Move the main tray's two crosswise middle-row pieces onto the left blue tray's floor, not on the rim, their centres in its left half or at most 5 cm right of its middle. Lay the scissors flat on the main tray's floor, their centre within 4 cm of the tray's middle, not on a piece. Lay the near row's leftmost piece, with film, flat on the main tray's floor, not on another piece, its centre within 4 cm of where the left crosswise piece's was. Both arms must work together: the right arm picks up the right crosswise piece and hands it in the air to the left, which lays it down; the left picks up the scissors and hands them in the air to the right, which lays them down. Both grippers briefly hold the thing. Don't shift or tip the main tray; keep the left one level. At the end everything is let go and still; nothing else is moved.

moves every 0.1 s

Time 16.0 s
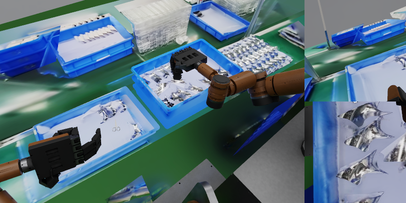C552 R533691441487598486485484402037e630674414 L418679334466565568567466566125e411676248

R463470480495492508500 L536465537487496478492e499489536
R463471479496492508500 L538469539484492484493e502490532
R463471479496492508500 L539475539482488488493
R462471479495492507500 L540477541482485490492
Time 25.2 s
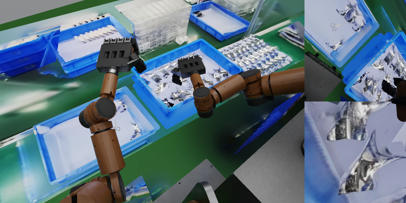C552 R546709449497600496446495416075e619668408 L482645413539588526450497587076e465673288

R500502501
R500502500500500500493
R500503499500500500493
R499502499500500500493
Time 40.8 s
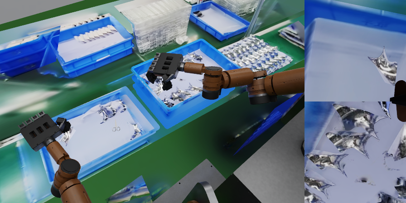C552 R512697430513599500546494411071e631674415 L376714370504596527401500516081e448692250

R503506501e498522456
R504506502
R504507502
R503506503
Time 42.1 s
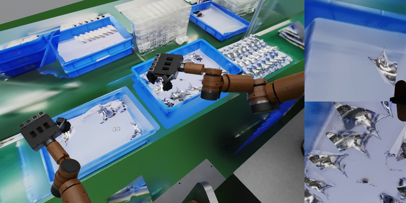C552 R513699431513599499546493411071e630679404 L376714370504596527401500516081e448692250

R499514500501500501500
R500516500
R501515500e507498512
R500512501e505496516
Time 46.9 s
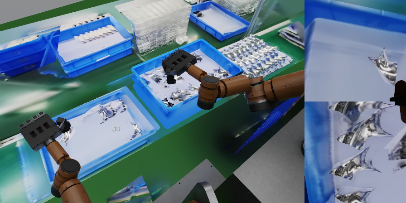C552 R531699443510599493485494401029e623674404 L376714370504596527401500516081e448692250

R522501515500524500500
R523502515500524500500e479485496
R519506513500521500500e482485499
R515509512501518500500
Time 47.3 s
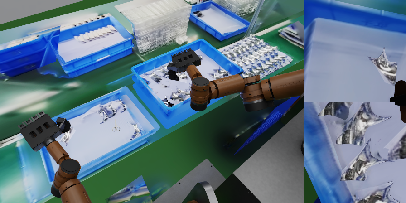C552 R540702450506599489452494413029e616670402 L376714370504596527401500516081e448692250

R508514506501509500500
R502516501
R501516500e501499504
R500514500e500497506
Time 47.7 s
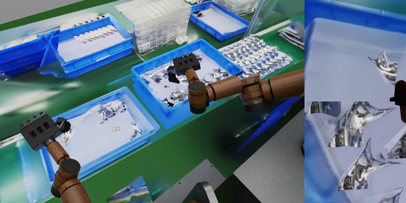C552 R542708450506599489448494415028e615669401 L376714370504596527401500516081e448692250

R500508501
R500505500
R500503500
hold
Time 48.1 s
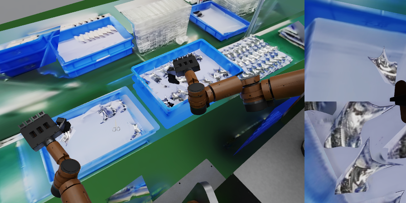C552 R542710451506599490448495415028e615669401 L376714370504596527401500516081e448692250

hold
hold
R500499499500500500511
R500498499500500500511
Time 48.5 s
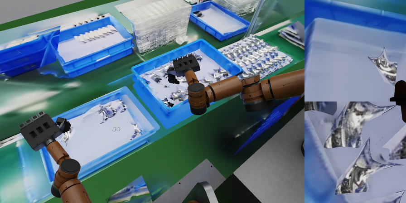C552 R542710450506599490448494415038e615669401 L376714370504596527401500516081e448692250

R500498499500500501513
R501498498500500501509
R504499497501501502510e503499507
R505500497502501504507e505501509
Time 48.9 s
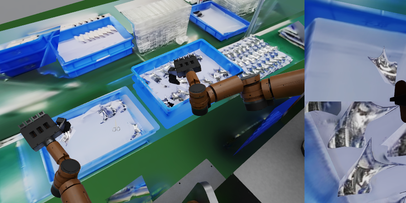C552 R542709449503600491448493415054e616669402 L376714370504596527401500516081e448692250

R506500499503500503508
R507501499503501503505
R506501499502501503505
R505501499502500503500
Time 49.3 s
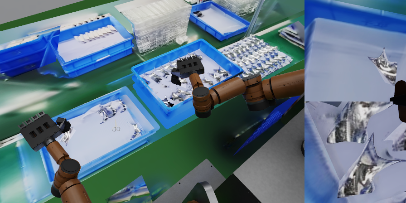C552 R544709449498600494447494415063e619671404 L376714370504596527401500516081e448692250

R503501500e503499507
Re500497506
hold
hold
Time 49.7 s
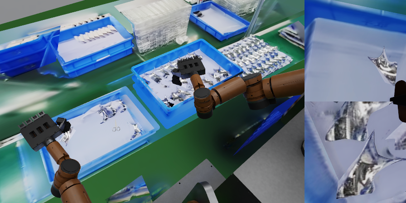C552 R545710449497600495447494415064e620671405 L376714370504596527401500516081e448692250

hold
R500500499500501499500
R500500497500502499500
R500501498500502500489
R500502499500502500489
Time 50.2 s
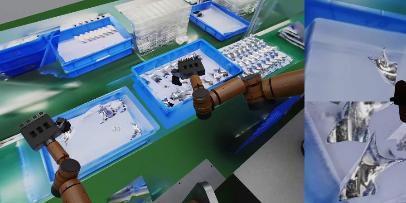C552 R545710448497600495445495416053e619670404 L376714370504596527401500516081e448692250

R500502499500501500493
R500502500500500500494e498495506
R500501500500500500490e497494507
R500500501500500499494
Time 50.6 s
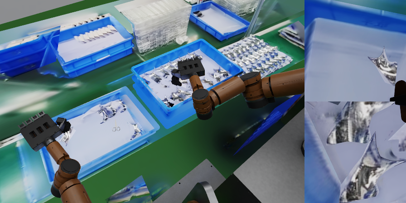C552 R545711448497600495445494417040e618669405 L376714370504596527401500516081e448692250

hold
hold
hold
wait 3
R501497500
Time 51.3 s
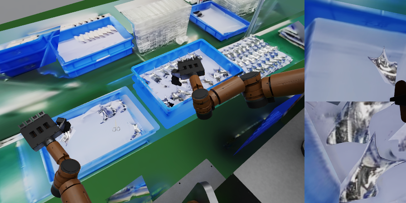C552 R545711448497600495445494417038e618669405 L376714370504596527401500516081e448692250

R501495500
R500492500
R500490500
R500494500
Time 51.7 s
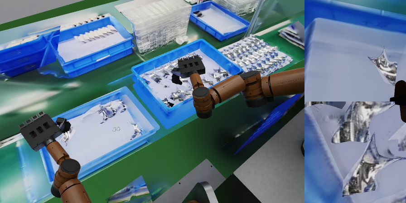C552 R545708448498600495445494416038e618668406 L376714370504596527401500516081e448692250

hold
hold
hold
R500490500 L511494505501502500500
R500479500 L522487509502504500500
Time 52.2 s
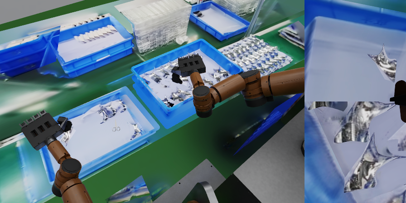C552 R546704448498600495445495417038e618668408 L379712371504596528402499518081e449692251

R491472496500491505500 L535480515503508500500
R484470492500482508500 L545475519504512499500
R476471488500480509500 L550472521503514497500
R467470484500479510500 L551471522502515497500
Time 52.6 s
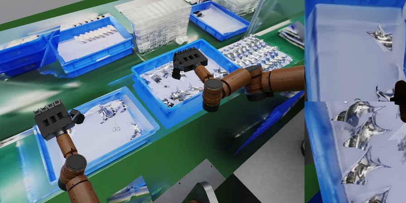C552 R536691443487599493469490405038e623667416 L400701379513594530407501536081e456692252

R465472482500479509500 L549468522502514496500
R464473481499480508500 L550467522502513496500
R463474481499481508500 L548463521502508497500
R462474481500481509500 L547461521501506498500e551481536
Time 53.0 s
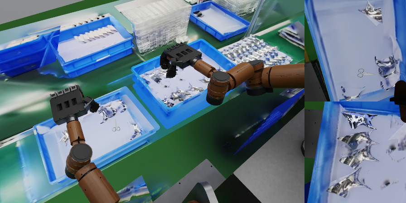C552 R520680434478597487502487401038e625664422 L421687388522593529414504551080e470688263

R463474480500481508500 L547459521502503498495
R463475481499482507500e501496505 L547458520503500499495
R465476482499483507500e500498502 L549460520504500501500
R469479483499485507500 L548462519505500503500
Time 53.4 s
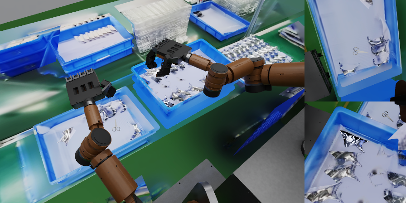C552 R504669425472593478530487406038e626662425 L442670397523591533415503552075e483682271

R478484489500489505500 L550465519506503503500
R485490493500493503500 L551467518507507504500
R493495497500497501500 L553471518507511503500
Re500506494 L554473519506513502500
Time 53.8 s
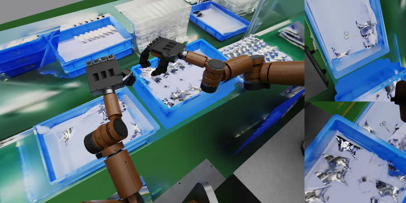C552 R498665423470592476539489409038e625660427 L465656405524589540422493562076e482680273

Re500508493 L549472517505513501500
L543473515503514501500
L529479510501512501500
L515483505500509501500e486494514
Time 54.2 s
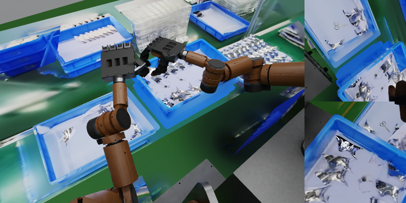C552 R498665423470592476539489409038e625662425 L480647410530587538434491574076e476678279

L506491502500505501500e495496507
Re500504496 L501498501
Re500504496
hold
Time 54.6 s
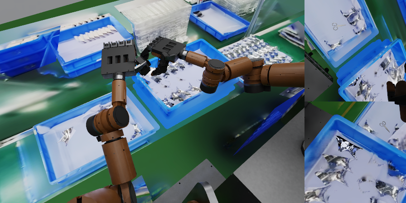C552 R498665423470592476539489409038e625662425 L482645410531588537437490577076e475677281

hold
hold
hold
L502510504500502498500
L504521509499505496500
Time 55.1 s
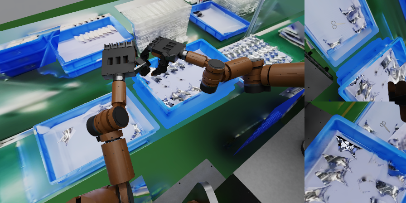C552 R498665423470592476539489409038e625662424 L483648412534587536439492579076e471678281

L504525510498505497500
L505524510498505498500
L506520508499503499500
L505517508e494499500
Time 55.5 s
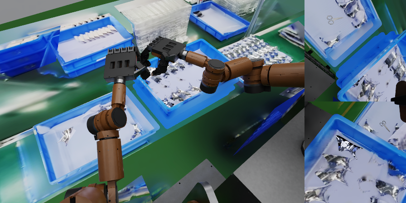C552 R498665423470592476539489409038e625663424 L485657416538586533443494582075e461678281

L505514506e499499500
L506511505
L500500500
R498498499 L500500500
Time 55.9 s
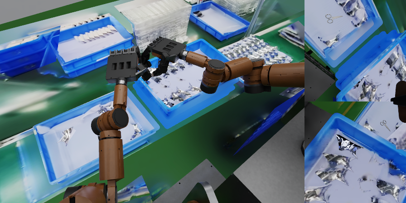C552 R499666424470592476539489409038e626663425 L486659417539586532443495582075e460678282

R498498498 L499497500
L499497499
L498494498
L498496498
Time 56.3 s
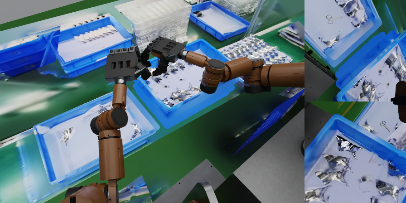C552 R498665423470592476539489409038e625663424 L485658416539586532443495582075e461678282

hold
hold
hold
L499497497502498499500
L497495495503496498500
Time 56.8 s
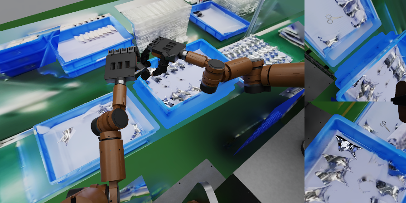C552 R498665423470592476539489409038e625663424 L484657415539585535441494581075e463679280

L496495494503496498500
L496494494504496498500
L498497496502497499500
hold
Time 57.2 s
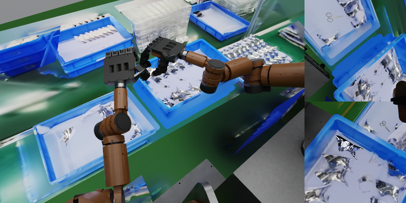C552 R498665423470592476539489409038e625663424 L483655413539583540437492578075e466680278

hold
hold
hold
L502504502500501500495
L504508504499501501495
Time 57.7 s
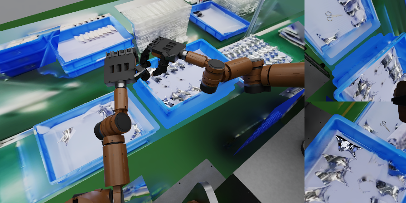C552 R498665423470592476539489409038e625663424 L484656414539583539438492578071e465680278

L504508504
L504506504
L502506504
L502505503
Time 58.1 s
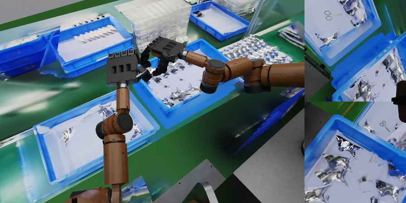C552 R498665423470592476539489409038e625663424 L485659416538584539438492578071e464680279

L502504502
L502503502
L501503502
L501503502
